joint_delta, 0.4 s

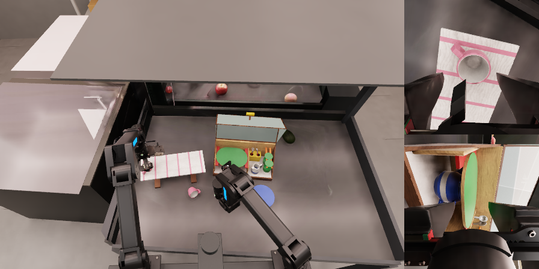R joints 32 178 81 79 49 103, 474 -102 119, 93 -30 -22, 22 -3 97, 58. L joints 7 151 112 -50 0 79, 472 314 185, -1 0 -100, 95 32 -1, 71. Camera -84 30 1219, 57 0 -82, -3 -100 -2

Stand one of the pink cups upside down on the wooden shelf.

R530448421520530518501 L501537501542496522501
